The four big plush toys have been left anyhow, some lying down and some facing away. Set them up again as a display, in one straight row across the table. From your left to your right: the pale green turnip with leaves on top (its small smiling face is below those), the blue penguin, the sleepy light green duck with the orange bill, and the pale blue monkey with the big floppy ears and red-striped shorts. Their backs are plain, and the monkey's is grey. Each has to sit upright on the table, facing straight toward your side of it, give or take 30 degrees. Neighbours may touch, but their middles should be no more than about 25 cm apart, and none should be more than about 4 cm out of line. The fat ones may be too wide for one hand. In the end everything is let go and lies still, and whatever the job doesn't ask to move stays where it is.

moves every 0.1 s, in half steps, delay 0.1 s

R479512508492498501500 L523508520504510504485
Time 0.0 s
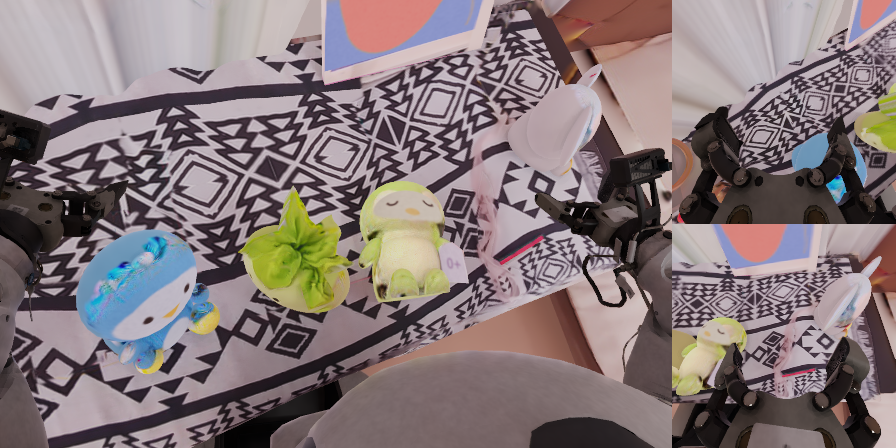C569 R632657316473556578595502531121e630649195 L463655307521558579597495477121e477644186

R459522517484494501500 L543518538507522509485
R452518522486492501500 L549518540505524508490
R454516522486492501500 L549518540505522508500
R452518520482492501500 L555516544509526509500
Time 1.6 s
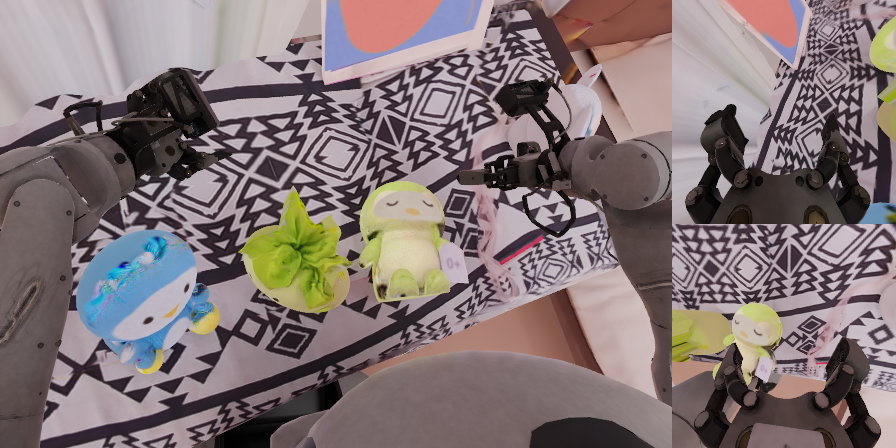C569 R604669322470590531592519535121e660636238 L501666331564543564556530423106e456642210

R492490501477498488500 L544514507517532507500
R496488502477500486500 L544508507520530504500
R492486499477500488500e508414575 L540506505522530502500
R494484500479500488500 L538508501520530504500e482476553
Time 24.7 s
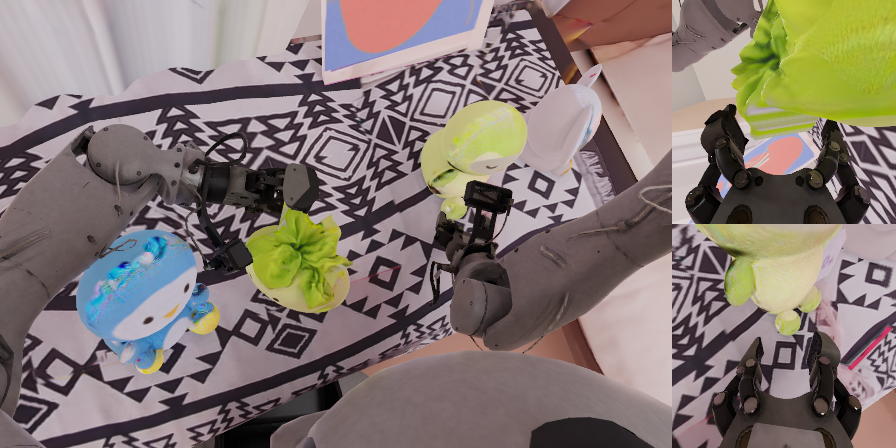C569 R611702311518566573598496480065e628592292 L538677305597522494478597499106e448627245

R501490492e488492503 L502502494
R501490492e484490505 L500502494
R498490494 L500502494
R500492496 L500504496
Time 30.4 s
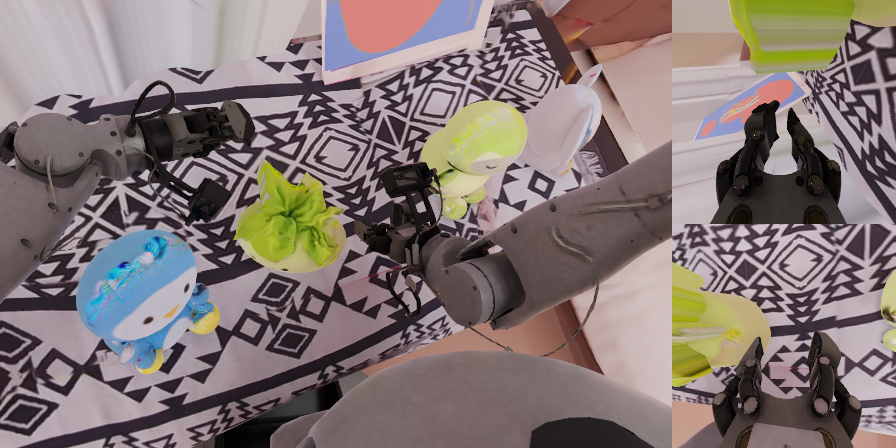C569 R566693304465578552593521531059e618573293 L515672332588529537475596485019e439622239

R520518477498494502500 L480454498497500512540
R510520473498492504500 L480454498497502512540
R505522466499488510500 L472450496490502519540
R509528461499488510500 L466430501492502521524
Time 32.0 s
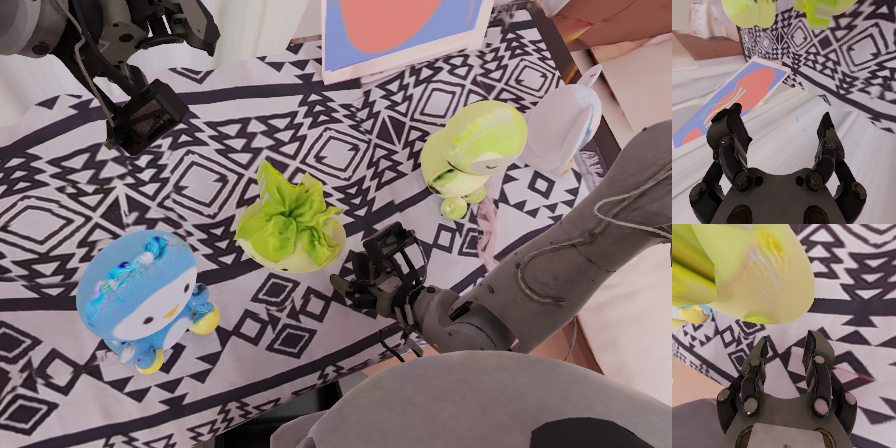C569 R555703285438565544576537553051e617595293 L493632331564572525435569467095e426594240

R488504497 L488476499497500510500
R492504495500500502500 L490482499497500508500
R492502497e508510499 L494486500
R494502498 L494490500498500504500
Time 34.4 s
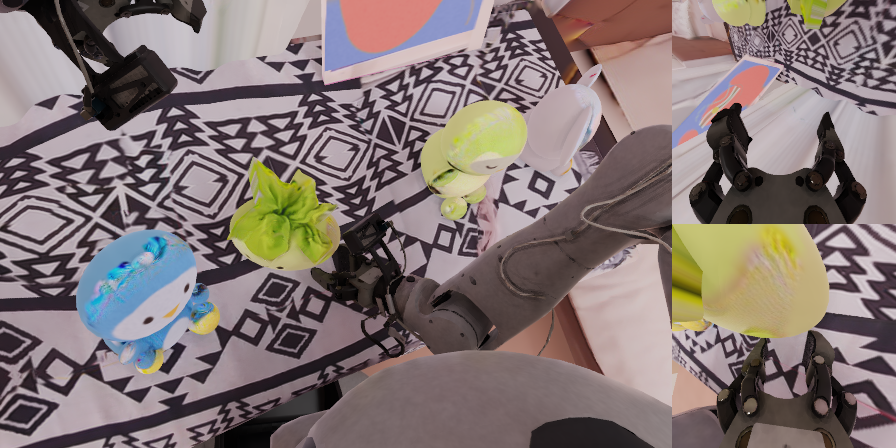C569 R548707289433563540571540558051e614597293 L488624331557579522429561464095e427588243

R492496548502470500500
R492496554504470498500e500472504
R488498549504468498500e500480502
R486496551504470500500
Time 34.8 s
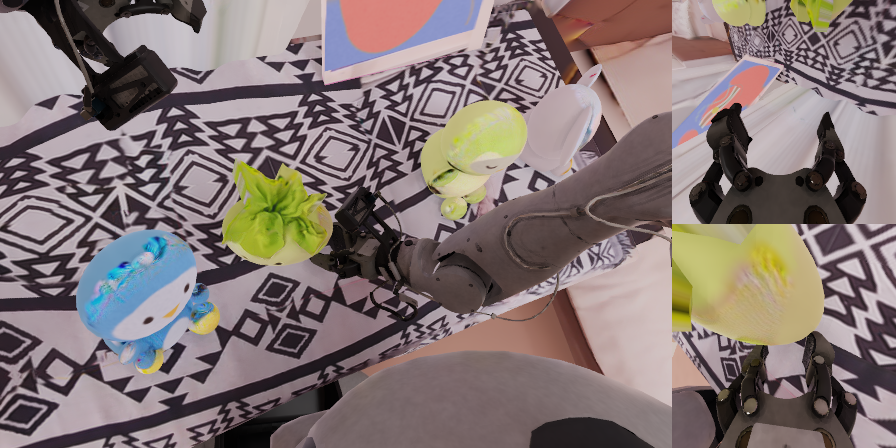C569 R546707295426563525558540571051e613592294 L488624331557579522429561464095e427588243

R486496547504472500500
R490496531504482498500
R490498525502486498500
R486498519500482500500
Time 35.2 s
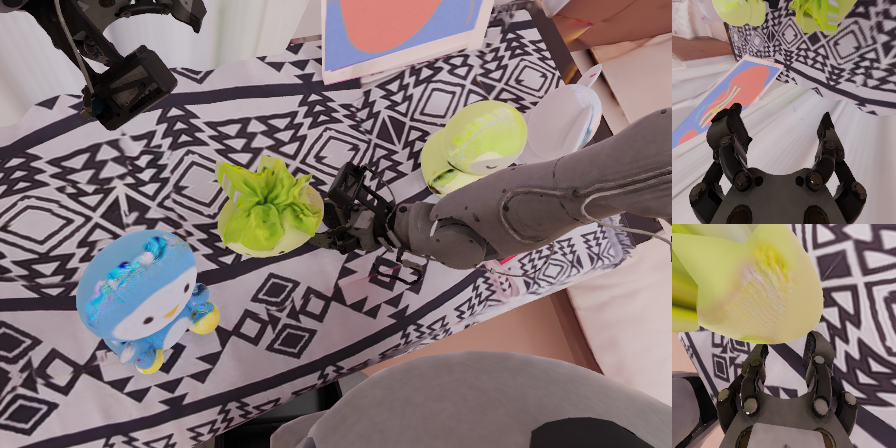C569 R544707304423562511543539582051e611590294 L488624331557579522429561464095e427588243

R488500525502484500500
R491502515502488500500
R491502509502490500500
R491500507500490498500
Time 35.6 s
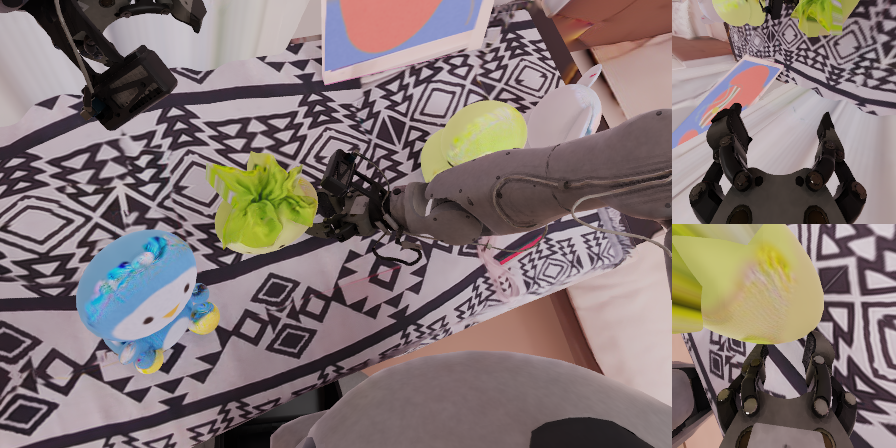C569 R542706307422562503534539586051e609590294 L488624331557579522429561464095e427588243

R491500507500490498500
R491500509500492500500e502508500
R493502509500492500500e504510500
R493498509500494502500
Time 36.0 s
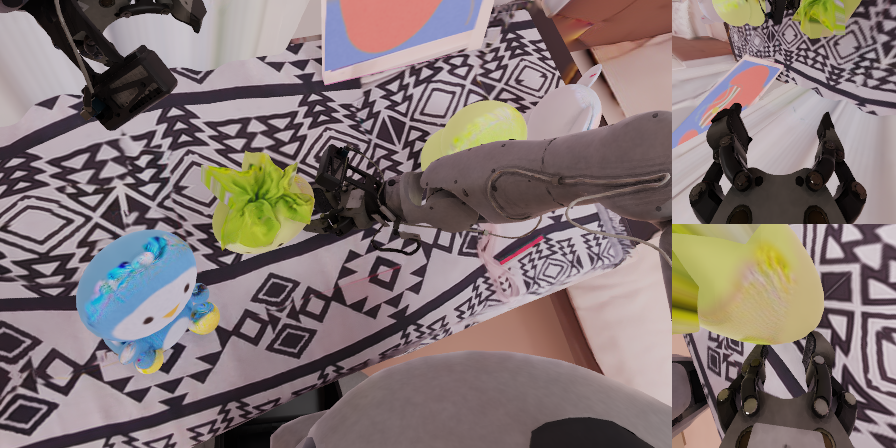C569 R540707309422563498528538588051e608591294 L488624331557579522429561464095e427588243

R496498506
hold
hold
hold
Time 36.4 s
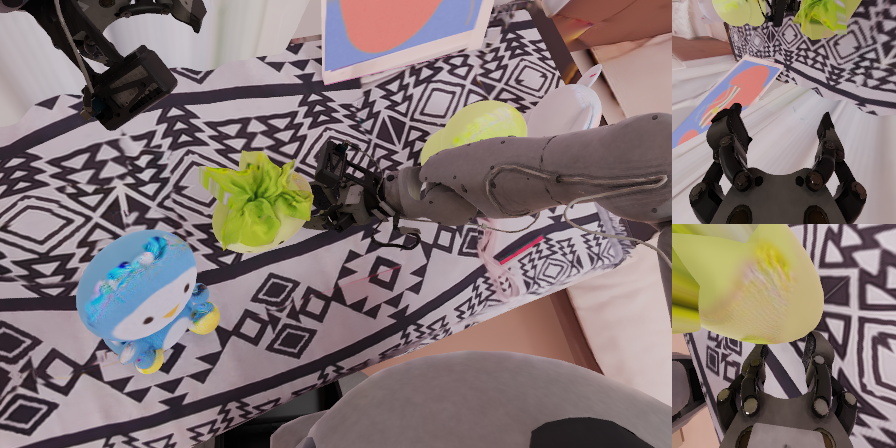C569 R540706310422562496526539588051e609592294 L488624331557579522429561464095e427588243

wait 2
R520488481498500498519
R541476465496500498519
R536480477498502498512
R518478471498502496500
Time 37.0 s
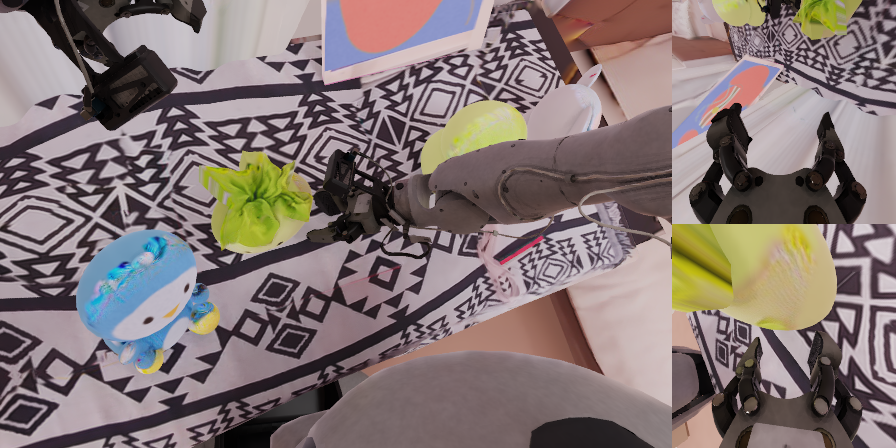C569 R543704305422563495526540588069e610588294 L488624331557579522429561464095e427588243

R506470450496502496500
R505464438494502494500e520454500
R498450426496500494500e522444498
R491434415500498496500
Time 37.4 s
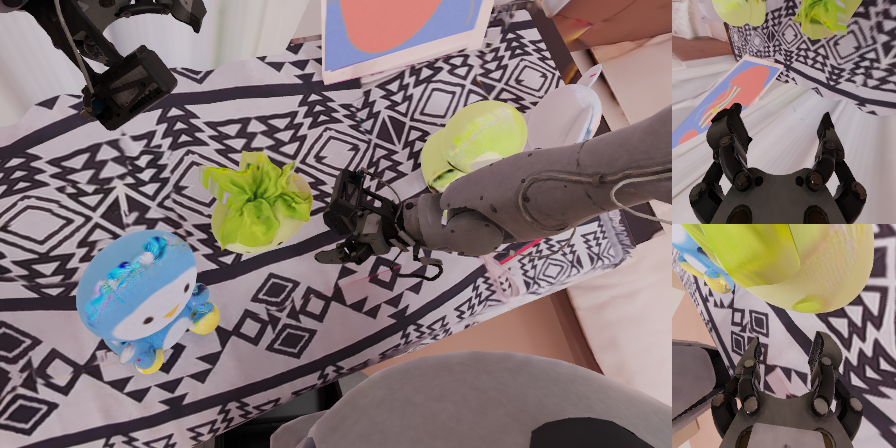C569 R545699294425566494529541587069e612580294 L488624331557579522429561464095e427588243

R475432414506494496500
R458436416512492497500
R443462433510496499500e484486497
R438488451504504502500e488522503
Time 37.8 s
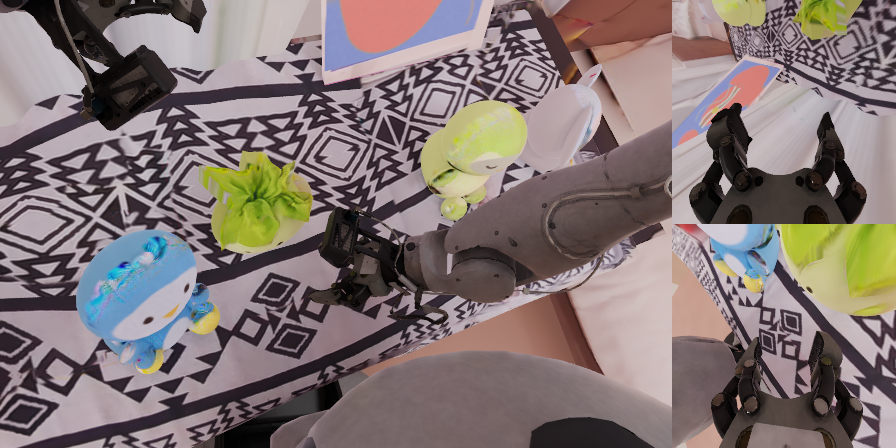C569 R539687278427569496528534590069e611570293 L488624331557579522429561464095e427588243

R435498461502508504500
R460500471
R460510473496508502500
R448524478494516502500
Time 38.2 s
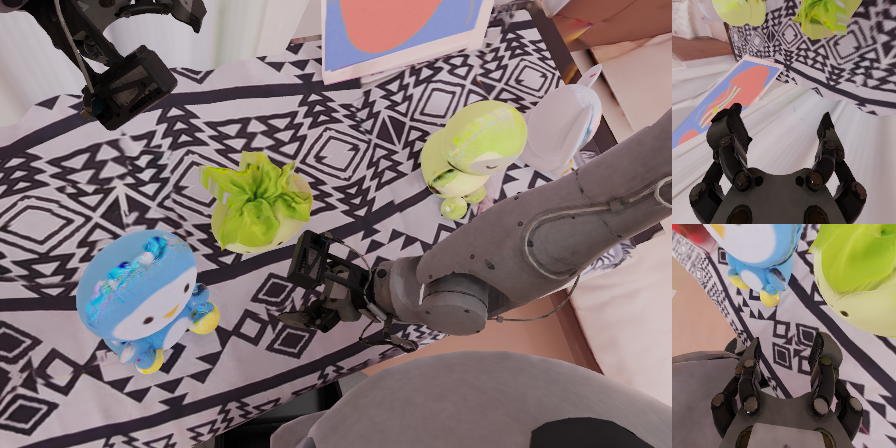C569 R529686272426568501532533589069e607575293 L488624331557579522429561464095e427588243

R434528467492516503500
R440530471490518501500e486576499
R448528474488516501500e492572497
R459524481490514501500
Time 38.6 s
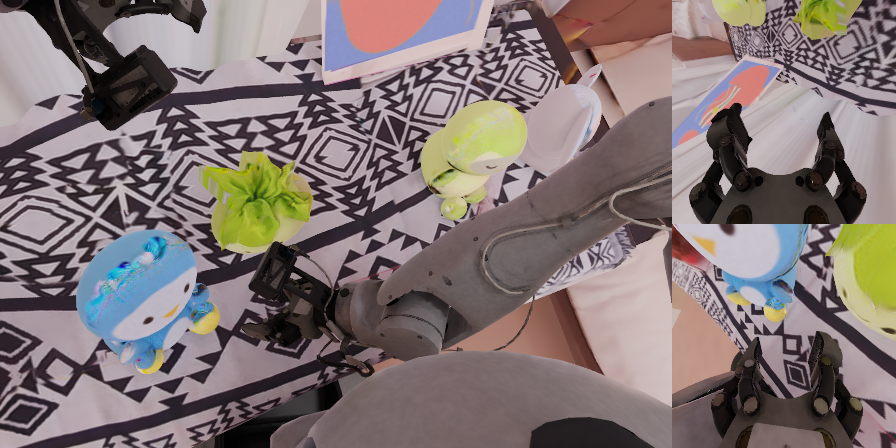C569 R517692267427567507543538582069e603587293 L488624331557579522429561464095e427588243

R469520488494512502500
R473516486494510502500
R479514488494508500500
R483512491496506500500
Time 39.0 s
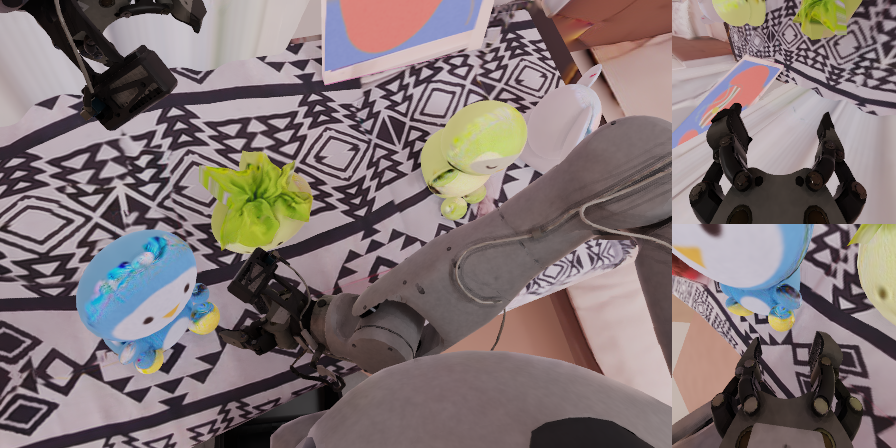C569 R511696265427568510549543576069e601596292 L488624331557579522429561464095e427588243

R487508493496504502500
R488508495
R490506497498504500500
R490506495
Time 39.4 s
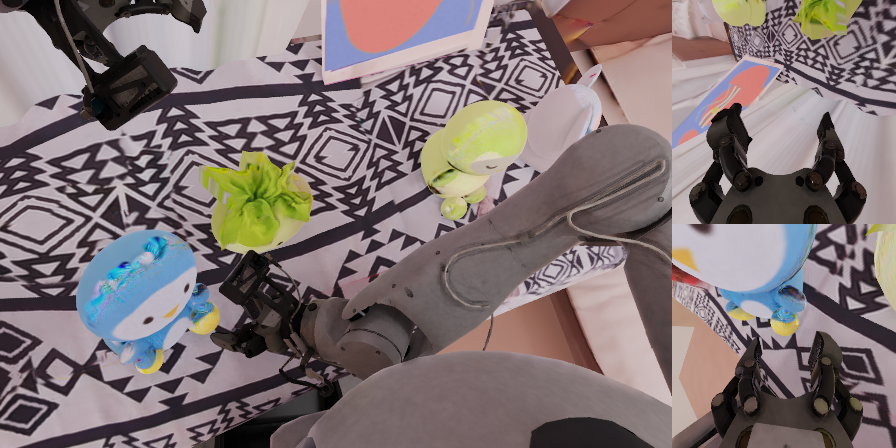C569 R509698264427567510551545573069e600599291 L488624331557579522429561464095e427588243

R489506493498504500500
R490506495e504520496
R494504498e506514498
hold
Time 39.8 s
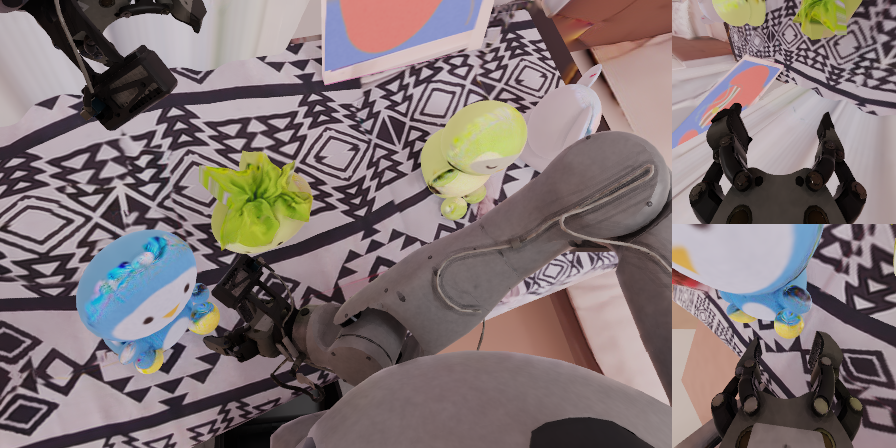C569 R507699263427568511553545572069e599602291 L488624331557579522429561464095e427588243

R502500504
R502500502
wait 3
R490514503502502498495
R479524506506502496495
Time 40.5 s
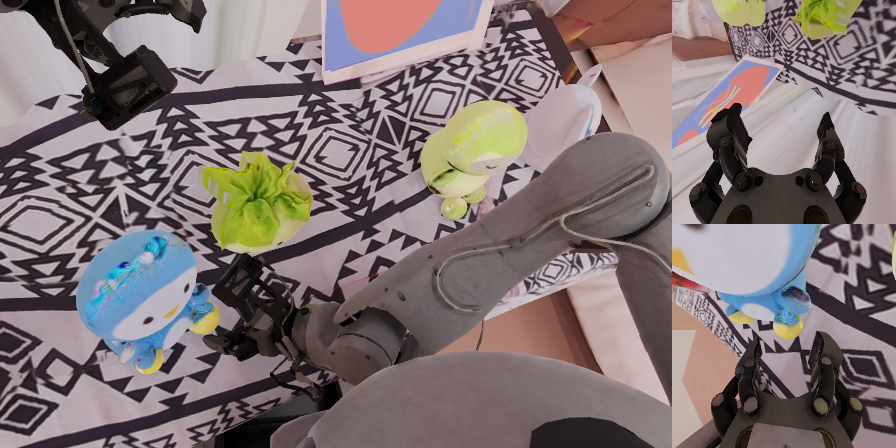C569 R506699264427568512553545572069e599603290 L488624331557579522429561464095e427588243

R476522502506500496500
R480518500
R484516501e497522492
R486514499e503524492
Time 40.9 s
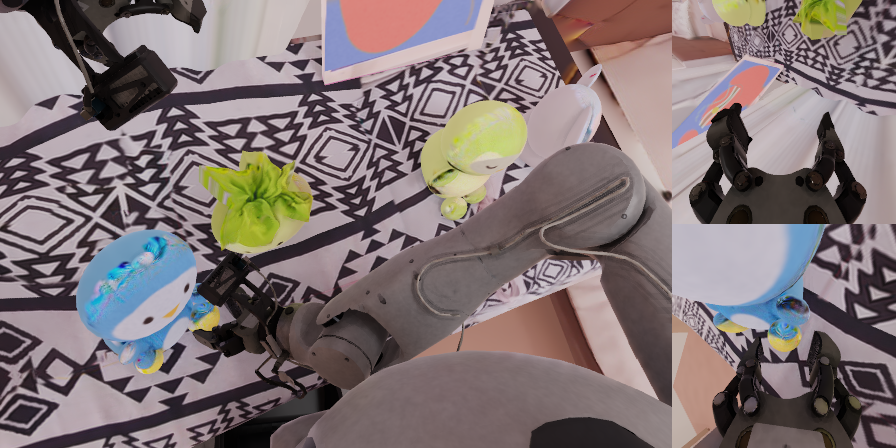C569 R503703265429569514555542573065e596606289 L488624331557579522429561464095e427588243

R490510499
R492510501
R494506502
R492504497
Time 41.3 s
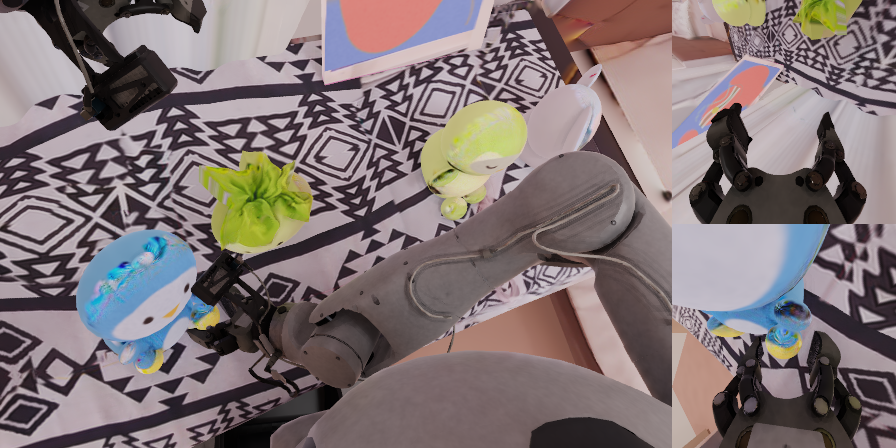C569 R501706266429569514555542572065e596609288 L488624331557579522429561464095e427588243

R490506497
R490508497e502520494
R494506498e508518495
hold
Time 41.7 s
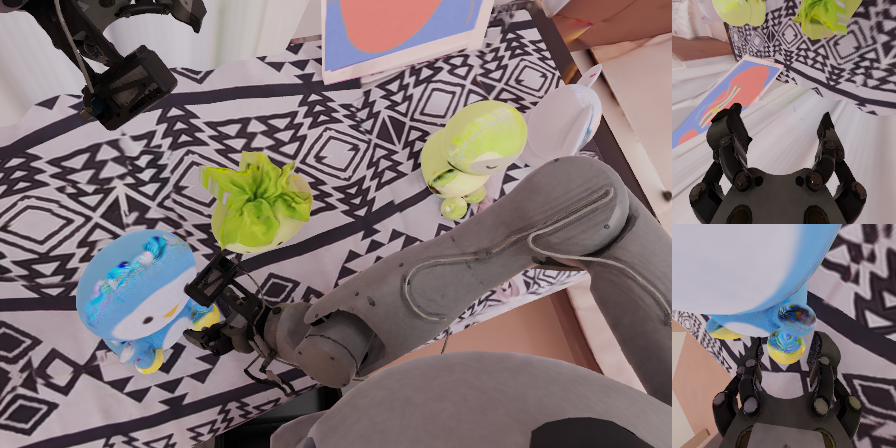C569 R499707265429569514554542573065e595610287 L488624331557579522429561464095e427588243

hold
hold
hold
R500500502502500500460
R500500500502500500460
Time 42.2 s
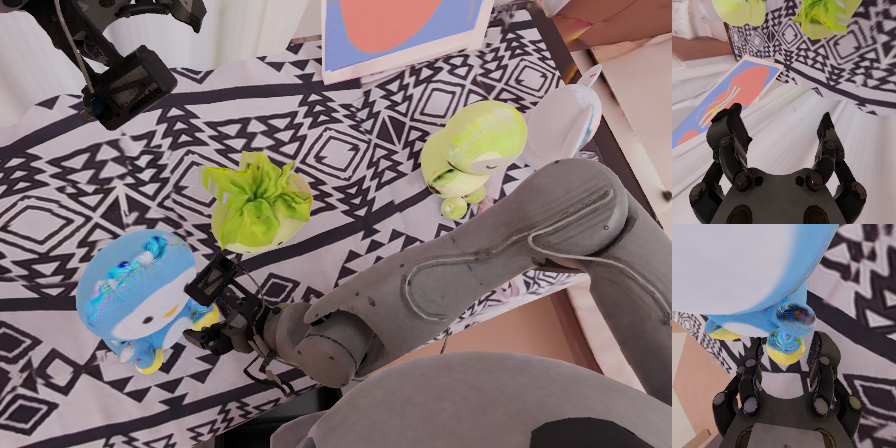C569 R499707265429569514555542573059e596611287 L488624331557579522429561464095e427588243

R498500500500500500460
R500500498500500500460
R500500500500500500462
R500500498500500500462
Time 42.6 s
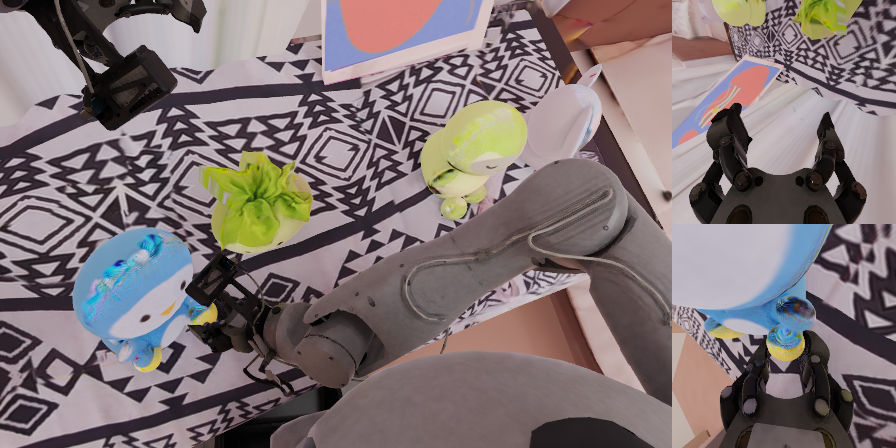C569 R499707265429569514555541573039e596611287 L488624331557579522429561464095e427588243

R500500498500500500462
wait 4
R504490500500494500490
R510478499500490500490
R515464507502488500490
R517458509502486500490
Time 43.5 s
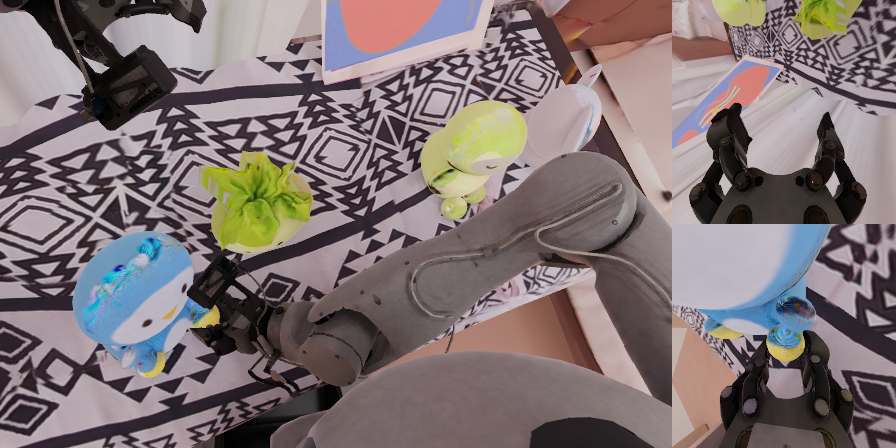C569 R501704264428569511551542575039e597608288 L488624331557579522429561464095e427588243

R509472511502492500490
R503490510e514496503
R500496504e510506501
hold
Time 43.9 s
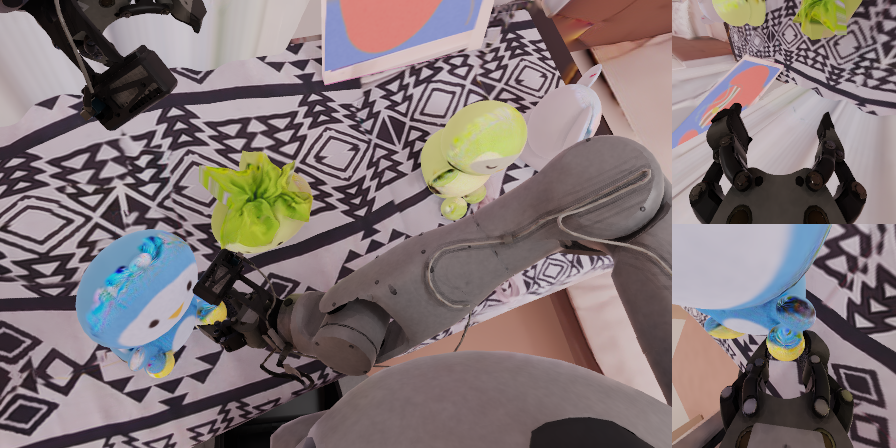C569 R503700265428569508548541578039e599603290 L488624331557579522429561464095e427588243

hold
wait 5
R508476505500492500490
R515452507500482500490
R518428524502478500490
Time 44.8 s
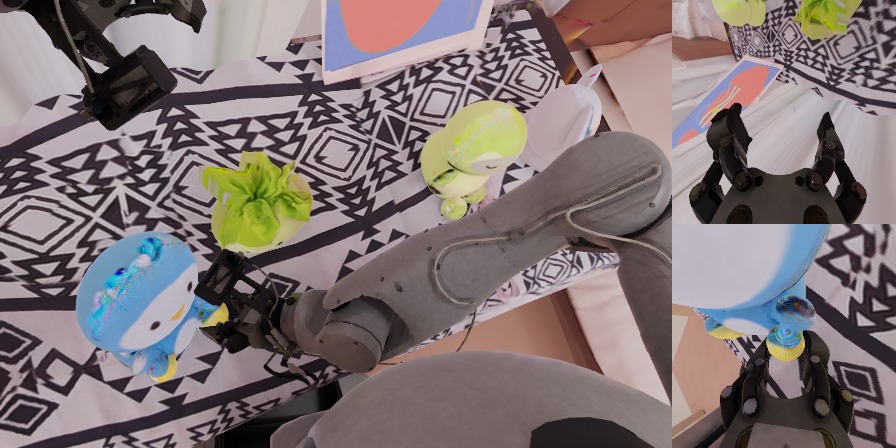C569 R503697264428569504544542580039e601600291 L488624331557579522429561464095e427588243

R522416532502476500490
R525406542504476502490e555414512
R530404551504478500490e566420505
R538408555504486500490
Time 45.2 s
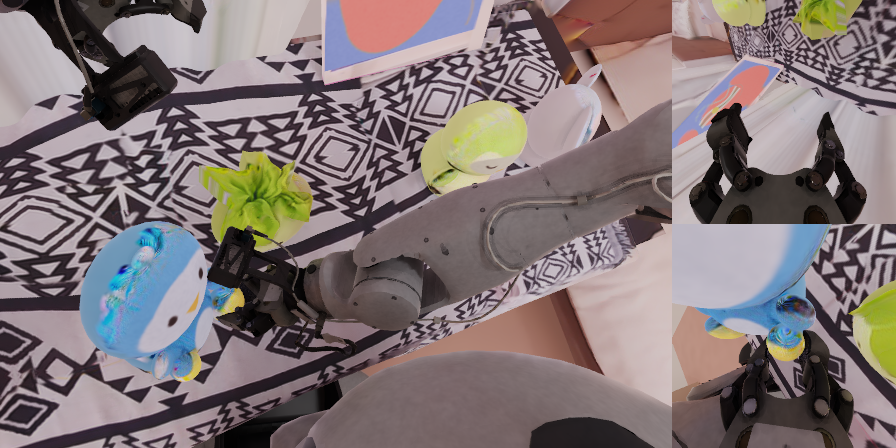C569 R508680268429569489528542586039e609583294 L488624331557579522429561464095e427588243

R546412558504490502490
R560420555502494502490
R568426557
R566446547e588466475
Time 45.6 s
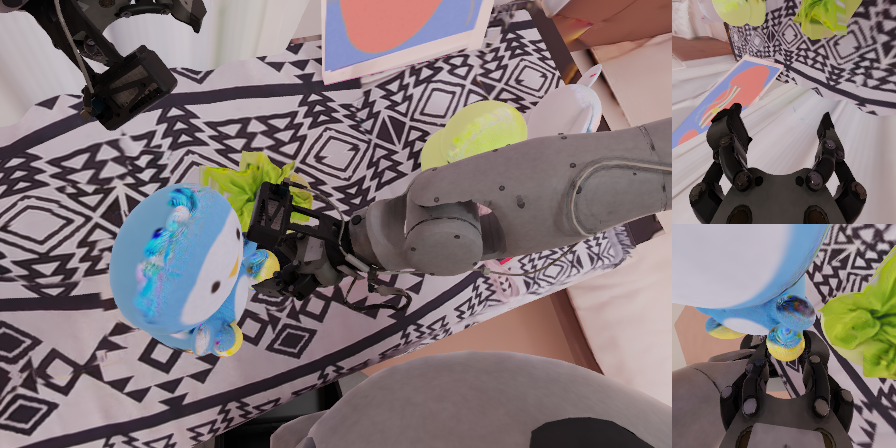C569 R519663277429568484520542588039e624569292 L488624331557579522429561464095e427588243

R563460539502506498490e582482474
R558464531500508500490
R558466529502508502490
R566474529502510500490
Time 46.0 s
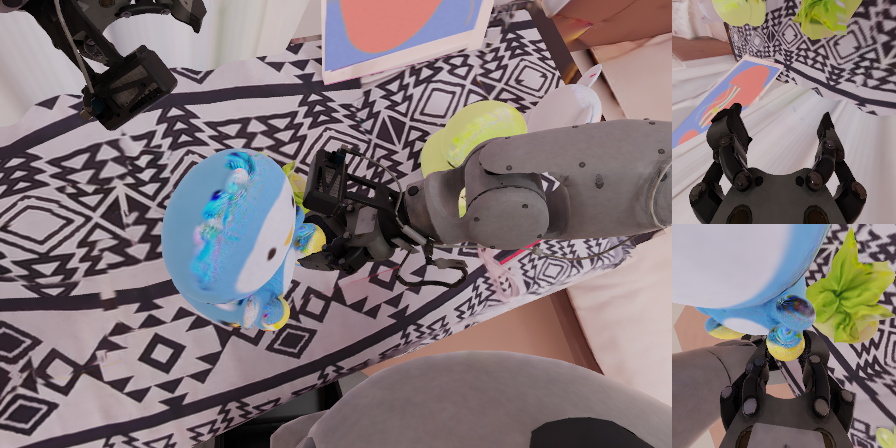C569 R531655284429569486523541588039e639564286 L488624331557579522429561464095e427588243

R566476527500510500490
R566480527500512500490e574502456
R570486526500514500490e576512452
R568488523500514502490
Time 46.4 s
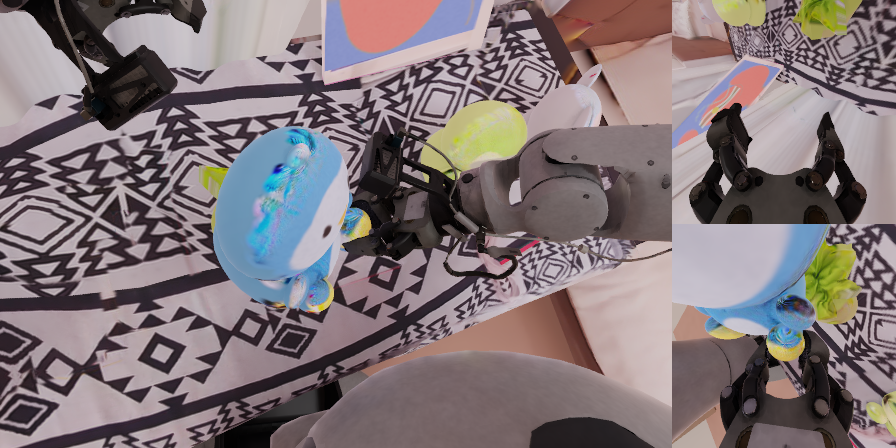C569 R545651289428569491529541587039e653562278 L488624331557579522429561464095e427588243

R568492523500514500490
R570498524500516500490
R569500521500518500490e565528437
R569508519500520500490e563538435
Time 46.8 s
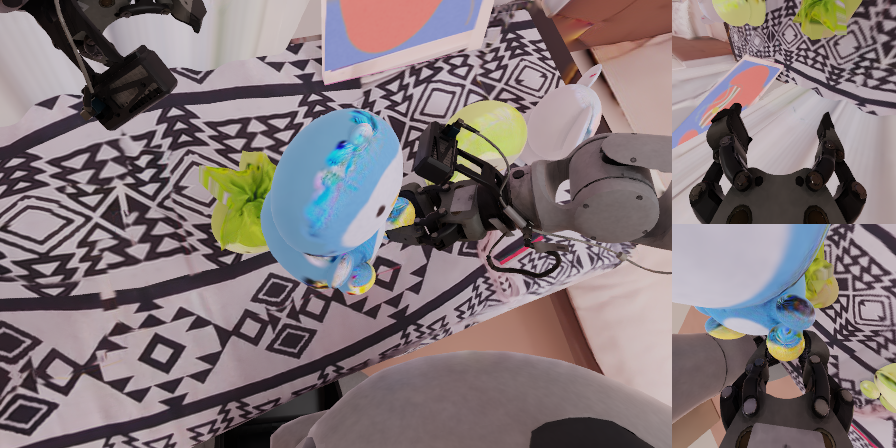C569 R559650293428570498537541584039e666564267 L488624331557579522429561464095e427588243

R567514521500522502490
R567518519500522502490
R563528519500524502490
R559538519498526502490
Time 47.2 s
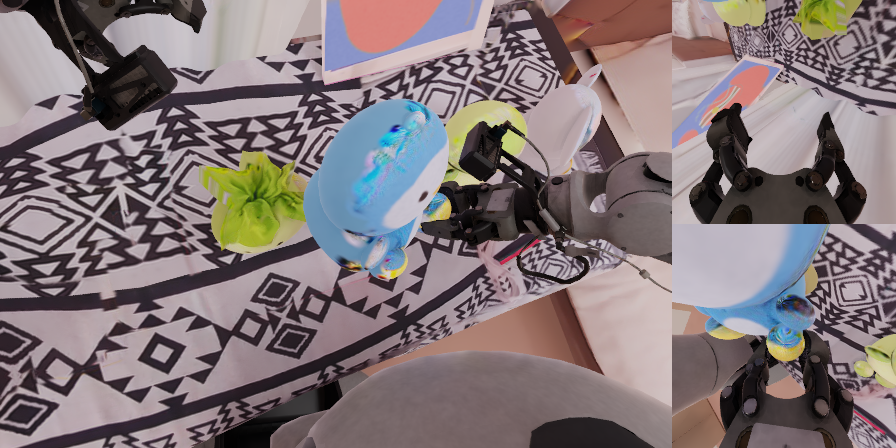C569 R572654297428569509548540578039e676572255 L488624331557579522429561464095e427588243

R553542516498526502490
R545550516500526500490e519542463
R537562513498526500490e512536481
R531564510496526502490
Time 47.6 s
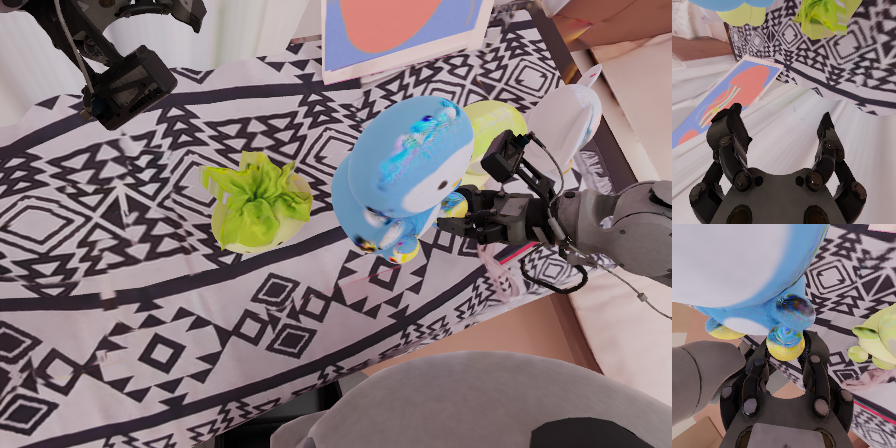C569 R582663301431569522561540568039e681579247 L488624331557579522429561464095e427588243

R521568510498524500490
R513576507498522498490
R508578501496518498490
R502578500496518500490e478528546
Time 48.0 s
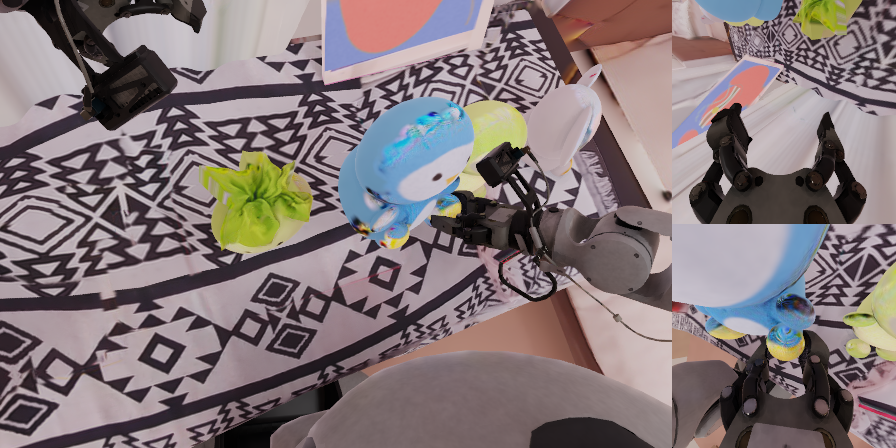C569 R586676304435568534572540556039e679583251 L488624331557579522429561464095e427588243

R494578502496518500490e474538548
R490576499496516498490
R486572499498514498490
R484564501498512500490
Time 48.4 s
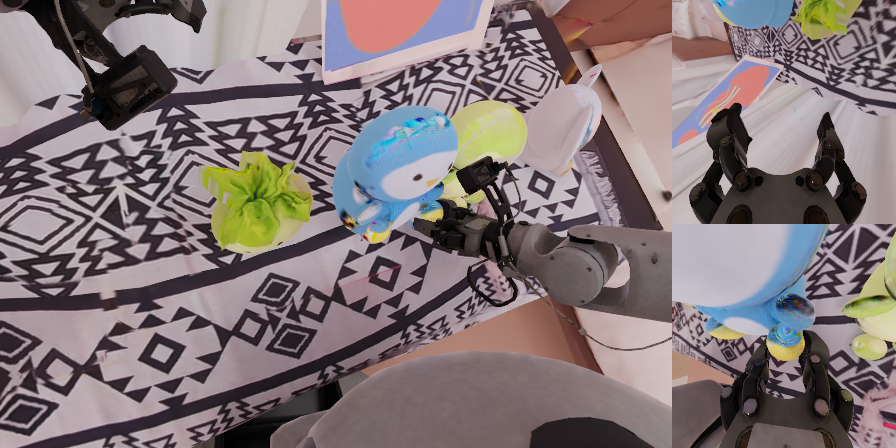C569 R585690306441568542579541545039e674589260 L488624331557579522429561464095e427588243

R484556497498508500490
R490534497
R492528499498504498490e489526507
R492526505500506500490e489528507
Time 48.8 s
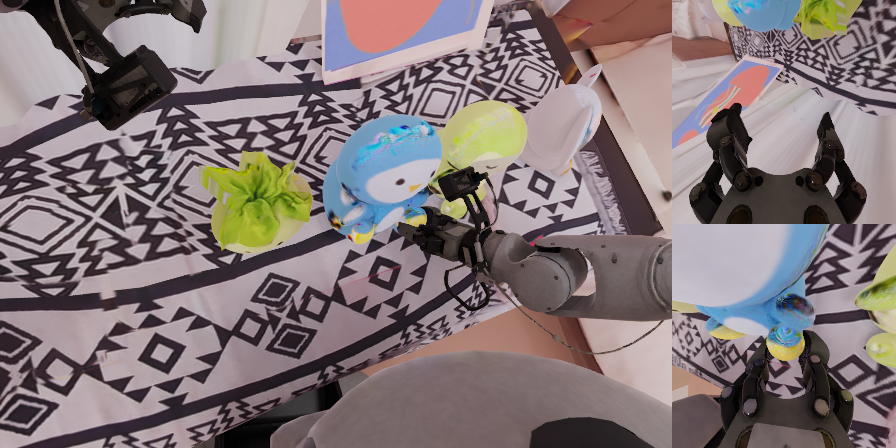C569 R583698306443569545581541541039e670595266 L488624331557579522429561464095e427588243

R490526501500506500490
R492522497
R492516499500502500490
R494514502
